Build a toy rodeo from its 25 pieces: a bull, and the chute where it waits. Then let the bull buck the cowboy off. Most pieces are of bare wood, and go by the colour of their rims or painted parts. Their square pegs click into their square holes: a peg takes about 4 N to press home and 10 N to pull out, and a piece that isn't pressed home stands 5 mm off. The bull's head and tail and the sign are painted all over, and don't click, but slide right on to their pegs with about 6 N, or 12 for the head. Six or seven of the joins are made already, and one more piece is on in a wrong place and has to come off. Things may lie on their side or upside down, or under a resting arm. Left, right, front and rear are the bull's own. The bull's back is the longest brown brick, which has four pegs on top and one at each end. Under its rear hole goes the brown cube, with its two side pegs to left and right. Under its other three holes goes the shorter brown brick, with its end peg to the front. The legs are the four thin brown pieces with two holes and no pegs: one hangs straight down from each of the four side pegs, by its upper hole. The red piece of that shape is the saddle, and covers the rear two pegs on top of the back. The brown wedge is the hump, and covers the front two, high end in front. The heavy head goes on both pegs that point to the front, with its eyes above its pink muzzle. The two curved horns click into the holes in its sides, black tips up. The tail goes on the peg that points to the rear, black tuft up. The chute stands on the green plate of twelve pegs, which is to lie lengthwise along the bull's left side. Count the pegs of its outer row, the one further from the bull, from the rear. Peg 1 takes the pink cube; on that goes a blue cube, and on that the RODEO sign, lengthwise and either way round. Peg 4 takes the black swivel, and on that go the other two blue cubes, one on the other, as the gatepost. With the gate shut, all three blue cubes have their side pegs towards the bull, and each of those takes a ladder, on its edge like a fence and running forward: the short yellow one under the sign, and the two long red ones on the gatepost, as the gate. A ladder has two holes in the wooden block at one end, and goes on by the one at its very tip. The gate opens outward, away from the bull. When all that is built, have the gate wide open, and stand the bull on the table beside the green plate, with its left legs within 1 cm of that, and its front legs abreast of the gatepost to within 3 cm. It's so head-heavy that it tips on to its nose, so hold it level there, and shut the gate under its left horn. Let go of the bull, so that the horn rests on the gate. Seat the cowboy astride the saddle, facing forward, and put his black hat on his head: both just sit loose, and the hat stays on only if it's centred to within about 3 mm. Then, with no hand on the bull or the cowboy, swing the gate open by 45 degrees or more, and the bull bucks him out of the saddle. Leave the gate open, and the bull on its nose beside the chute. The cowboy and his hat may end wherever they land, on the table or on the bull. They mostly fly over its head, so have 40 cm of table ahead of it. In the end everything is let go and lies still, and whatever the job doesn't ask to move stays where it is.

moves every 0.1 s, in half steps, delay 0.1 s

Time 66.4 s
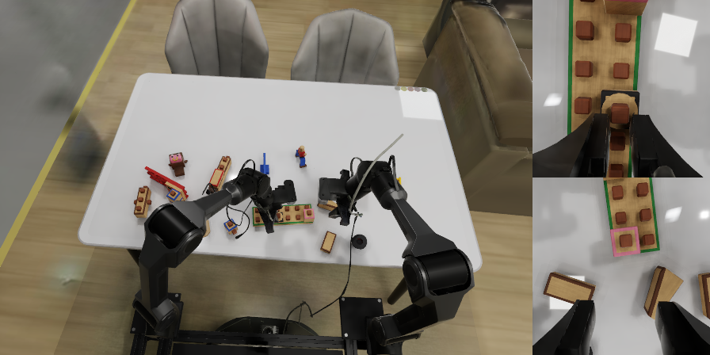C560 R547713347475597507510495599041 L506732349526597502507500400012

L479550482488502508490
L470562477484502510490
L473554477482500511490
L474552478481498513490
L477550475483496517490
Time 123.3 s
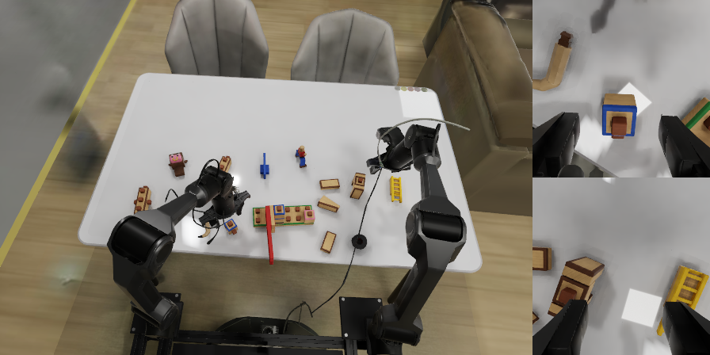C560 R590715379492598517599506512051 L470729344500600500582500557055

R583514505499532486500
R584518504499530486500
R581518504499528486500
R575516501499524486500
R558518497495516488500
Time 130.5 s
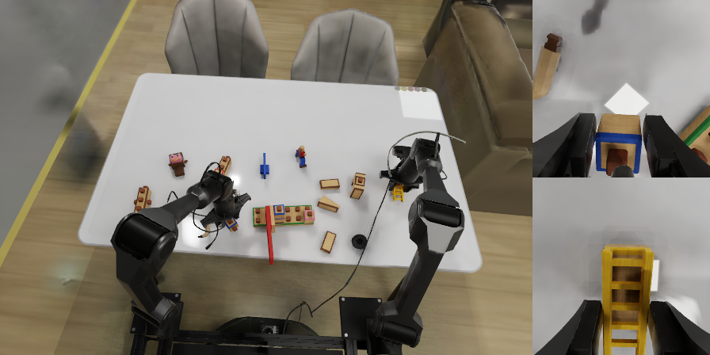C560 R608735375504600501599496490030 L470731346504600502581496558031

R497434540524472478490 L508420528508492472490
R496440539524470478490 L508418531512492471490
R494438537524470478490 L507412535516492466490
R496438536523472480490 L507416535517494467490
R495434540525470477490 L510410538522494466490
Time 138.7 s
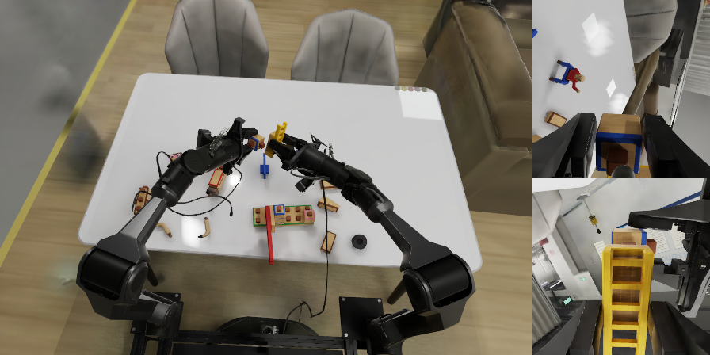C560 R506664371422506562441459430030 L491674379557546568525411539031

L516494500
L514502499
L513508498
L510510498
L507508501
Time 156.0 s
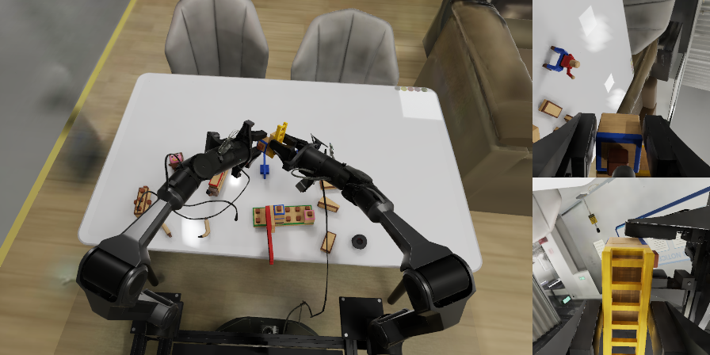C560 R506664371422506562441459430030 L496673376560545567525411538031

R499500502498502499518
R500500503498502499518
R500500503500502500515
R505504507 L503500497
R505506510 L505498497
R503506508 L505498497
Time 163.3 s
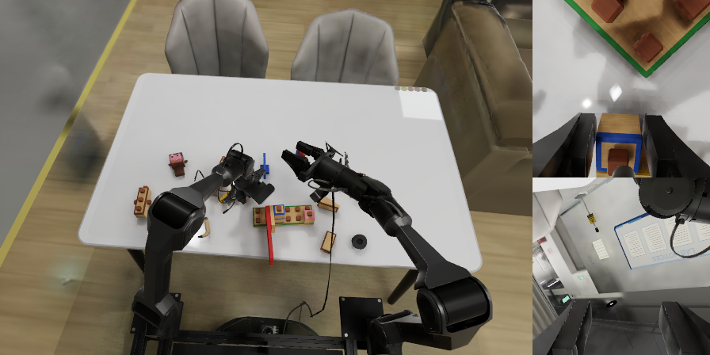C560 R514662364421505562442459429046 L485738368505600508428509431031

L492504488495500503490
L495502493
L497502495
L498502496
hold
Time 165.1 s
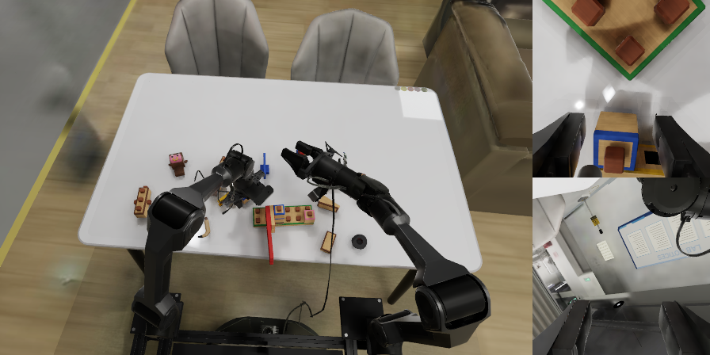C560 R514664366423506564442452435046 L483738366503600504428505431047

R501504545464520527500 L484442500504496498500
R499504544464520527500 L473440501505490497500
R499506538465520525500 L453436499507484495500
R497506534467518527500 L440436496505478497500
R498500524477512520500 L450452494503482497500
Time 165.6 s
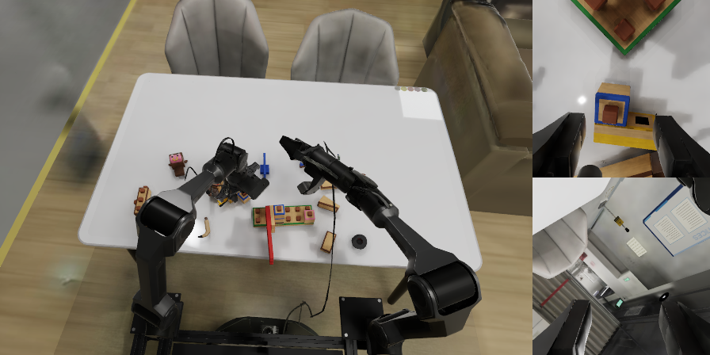C560 R514669375433512573445426462046 L477726367504600508432509427047

R497498519480512517500 L447456488503480497500
R496496517480510517500 L441456486505478497500
R496496517482510518500 L436454485507476495500
R496498517480510520500 L433452482507474495500
R494498516480512520500 L430454480508472494500
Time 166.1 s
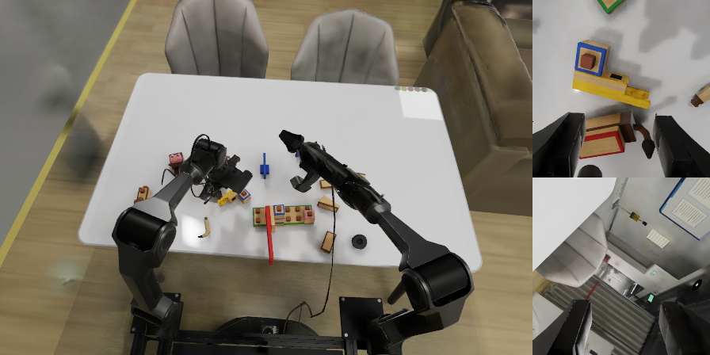C560 R514672379438516576451416478046 L467717365505599513443513419047

R493496515480512520500 L435460478507472495500
R492496512479512519500 L434464472508470494500
R492496512480510520500 L434466470508470494500
R492496512482510518500 L437470469507472495500
R491496511482510518500 L439472463507472495500
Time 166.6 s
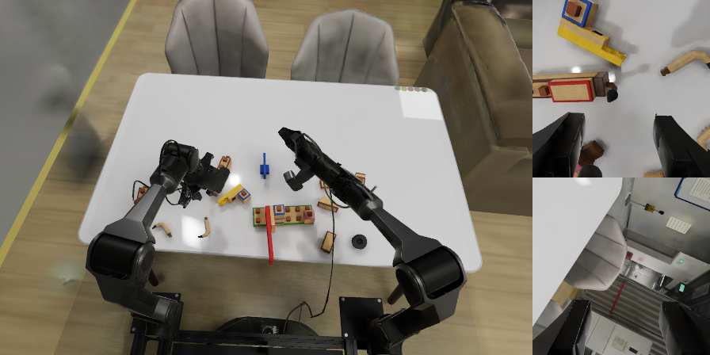C560 R513677383443523579460408498046 L453707360504598519460520411047

R489496509480510520500 L439476458507470495500
R491494508484510518500 L443482459505472494500
R488498508482512521500 L466494476503480497500
R488502508476514524500 L487502491500490497500
R485506508473516525500 L499508502
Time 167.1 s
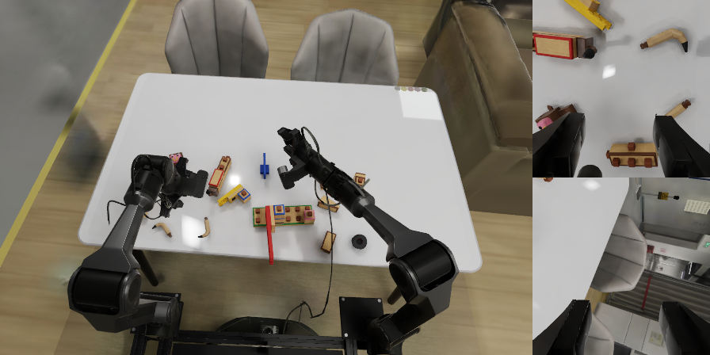C560 R511682385448530580473405519046 L442701352502597525476525406047

R484506507472516526500 L499510504
R482506506472518526500 L502510504
R482506503472518526500 L502510504
R482506500472518526500 L502510504
R480506499474518528500 L500508506
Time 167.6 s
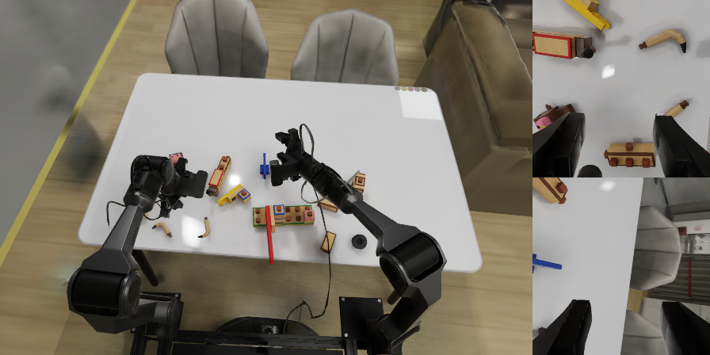C560 R508691386454543578493411545046 L442702351503597525476525406047

R479506497475518526496 L500506506
R477506496473520525500 L500504506
R477506493475520523500 L502502504
R478506492476520522500
R478506489476520522500
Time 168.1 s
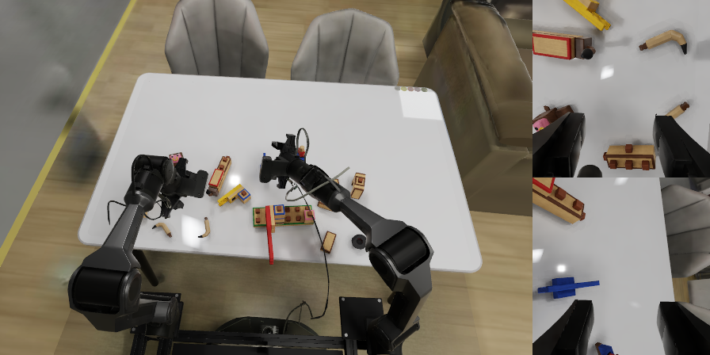C560 R504701384459555572517426566043 L442702352503597524477524406047

R478508489473520522500
R478508486473520522500
R477508483472520521500
R474508481473522519500
R474508478474522518500
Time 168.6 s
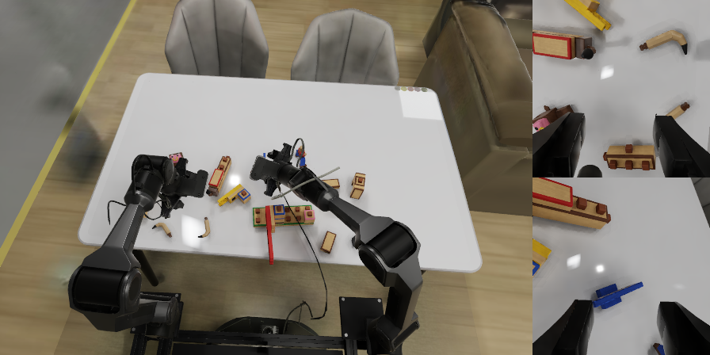C560 R499710380462567563537449577043 L442703352503597524477524406047

R473508477473522516500
R474508475473522516500
R475508473471524515500
R475510471471524515500
R475510468471524512500
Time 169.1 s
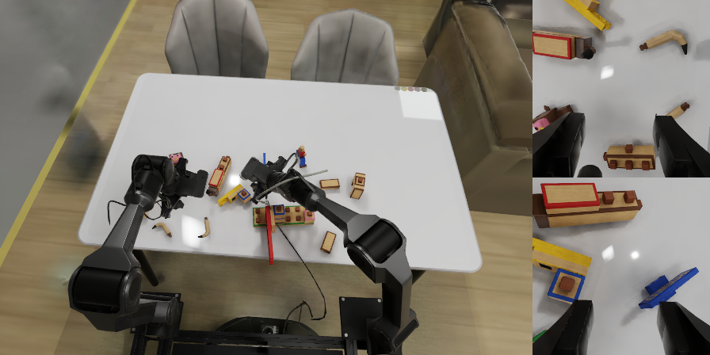C560 R493719373464578551556474579043 L442703352503597524477524406047

R476508466472522511500
R486496477484516507500
R489490482489512504500
R492486488492510503500
R492486488493510502500
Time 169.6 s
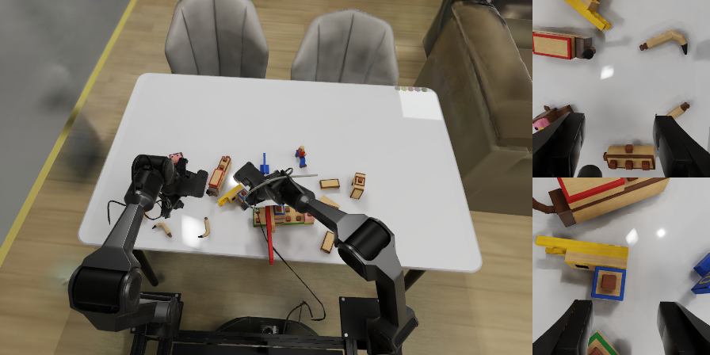C560 R488726366465585539568494573043 L442703352503597524477524406047

R495484490493508502500
R498480496
R502478501
R502480507506500500500
R501482508507500498500
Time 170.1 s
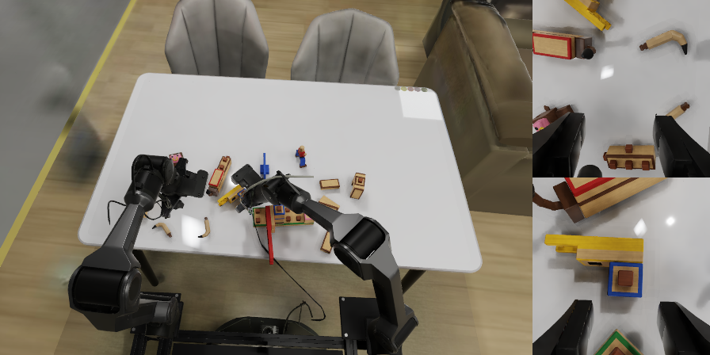C560 R486729363466588534572501570043 L442703352503597524477524406047

R499484510507500498500
R499482510507500498500
R501474511508498499500
R502468510508498499500
R504466511511498499500
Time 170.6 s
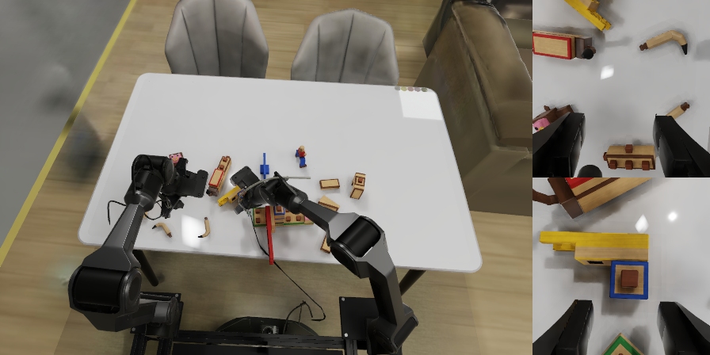C560 R485732363466588532573503568043 L442703352503597524477524406047

R505466510511498499500
R505466510511498499500
R506466511511496499500
R505468510510496498500
R503474508508498499500
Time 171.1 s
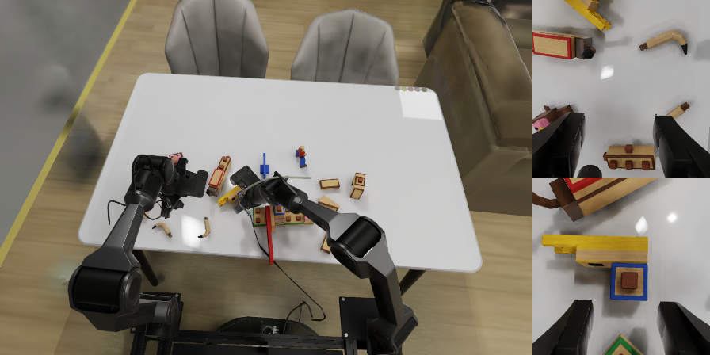C560 R485730363466588534573502568043 L442703352503597524477524406047

R503484505
R503492503
hold
hold
hold
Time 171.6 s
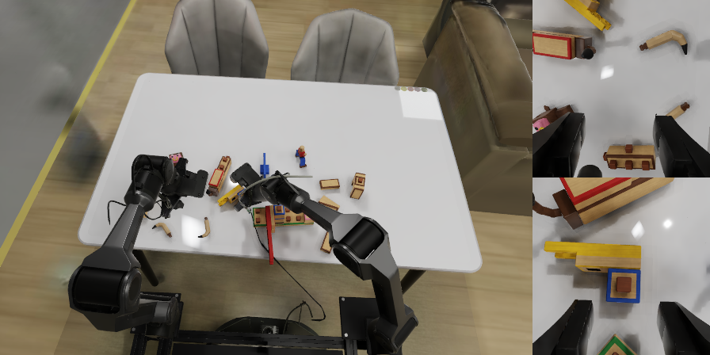C560 R485727364466587536572500569043 L442703352503597524477524406047

hold
R492516506500502500500
R485528511501504498500
R485526511
R485530511
R485528514
R485524514
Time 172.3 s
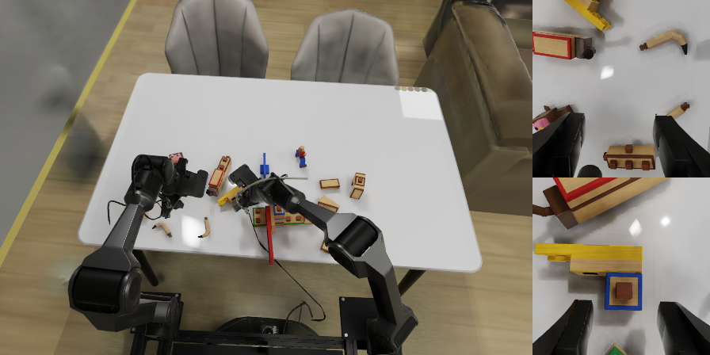C560 R484731365468587537573499568043 L442703352503597524477524406047

R488518511
R489516509
R489514509
R488516511
R488518511
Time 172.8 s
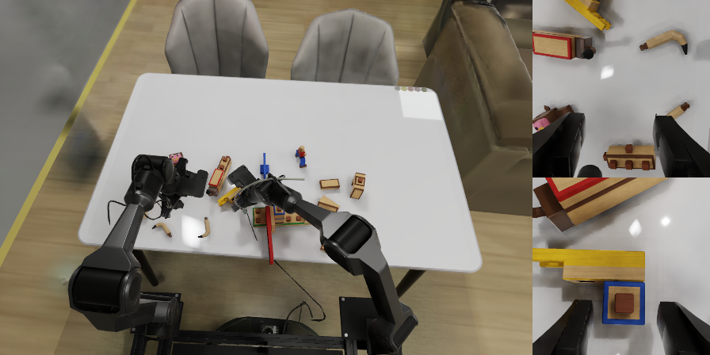C560 R482735367468587537574499568043 L442703352503597524477524406047

R489516509
R493510508
R493504505
R495500506502500501460
R495500506502500501460
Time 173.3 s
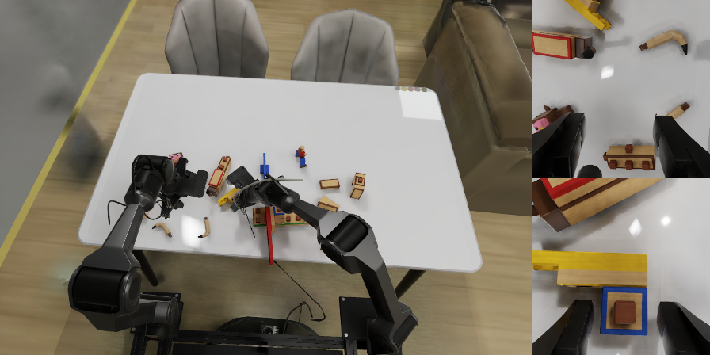C560 R482737368468587537574499568037 L442702352503597524477524406047

R496502505502500501470
R497502503502500501470
R499502502502500501470
hold
hold
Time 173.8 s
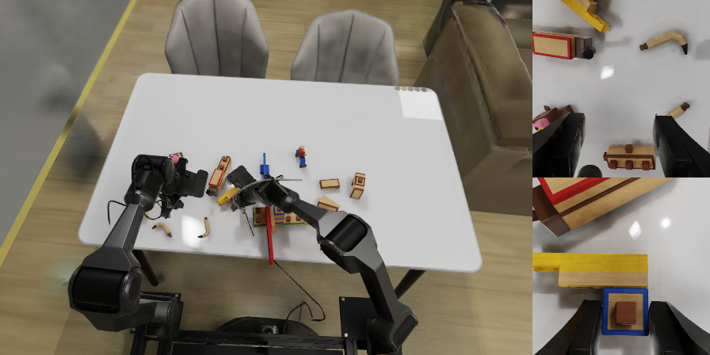C560 R481737368467587537574499568031 L442702352503597524477524406047

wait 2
R501484498
R500466500
R507448498498502499490
R510428498500504500490
R524412494499510502490
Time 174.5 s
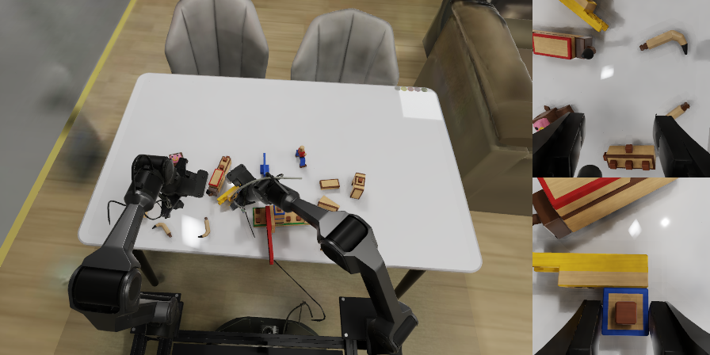C560 R481733368468587537574499567031 L442702352503597524477524406047

R538406490497514500490
R557400486496522499490
R571398482496526499490
R590402478495534496490
R604414474495538496490
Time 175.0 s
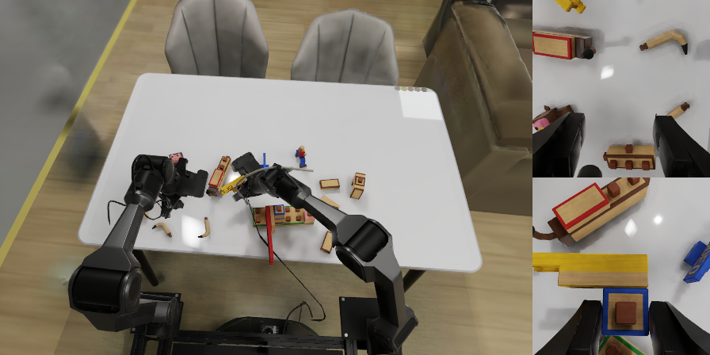C560 R488715366471587540581500559031 L442702352503597524477524406047

R607442471494538495490
R606466472495538496490
R592484476495534493490
R589506476497532495490
R590520475497532495490
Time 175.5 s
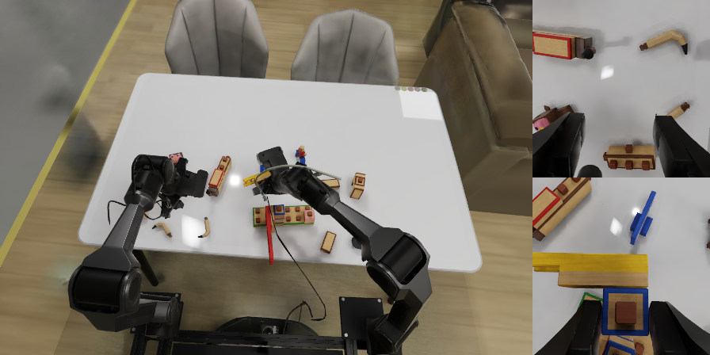C560 R506703360481587545593501537031 L442702352503597524477524406047

R585528475497530495490
R578536477501528496490
R576544476501526496490
R564544481501522496490
R558546481501520496490
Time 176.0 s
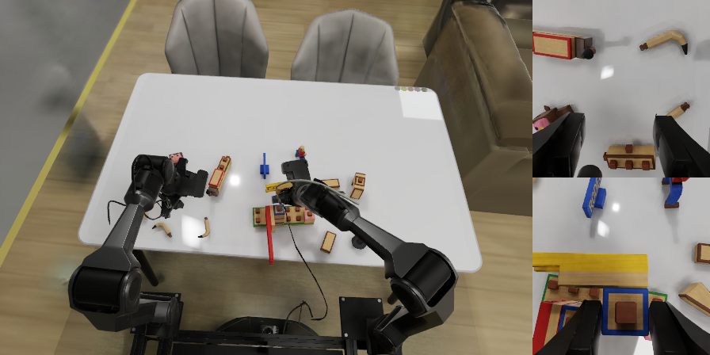C560 R521707353491588547598501518031 L442702352503597524477524406047

R551544483501516496490
R546540487500512494490
R540540490498510493490
R533538492498508493490
R529538494498506493490
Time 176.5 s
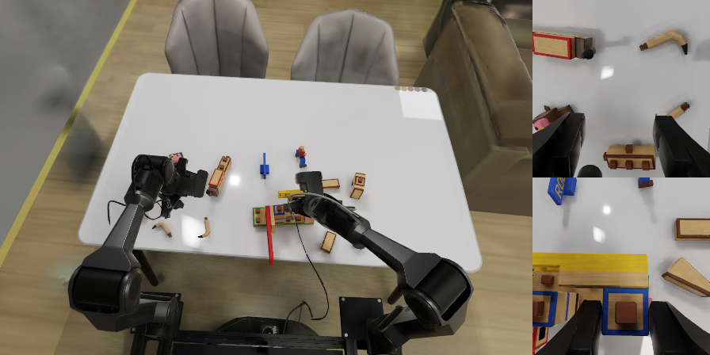C560 R528712349494587550600502509031 L442702352503597524477524406047

R526534494497506492490
R523534498497504492490
R518534500497502492490
R516536503497502492490
R516536503495502490490
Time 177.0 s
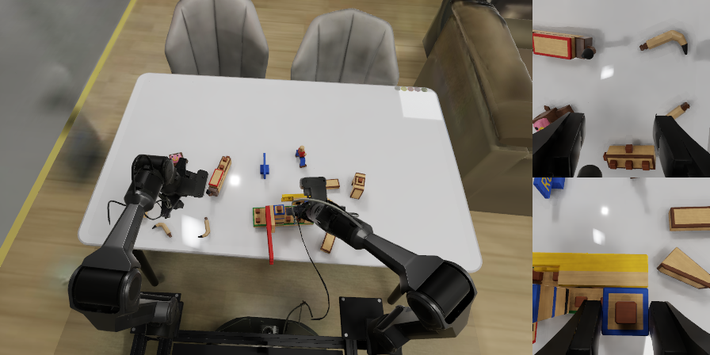C560 R531716347494586550600503506031 L442702352503597524477524406047

R516536503495500490490
R514534502494500489490
R514532502495500488490
R514528502495500488490
R514528502494500489490
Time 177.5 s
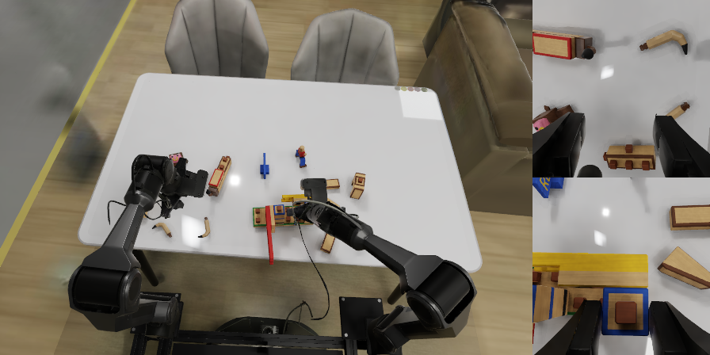C560 R531717347494586551600504506031 L442702352503597524477524406047

R513528500494500489490
R513528500494500489490
R513522500495502490490
R510514501497500492490
R508508499
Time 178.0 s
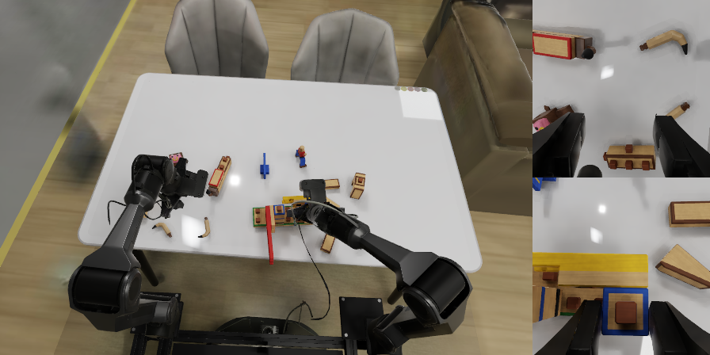C560 R531720348496587550600501506031 L442702352503597524477524406047

R507504498
R506500500
hold
hold
hold
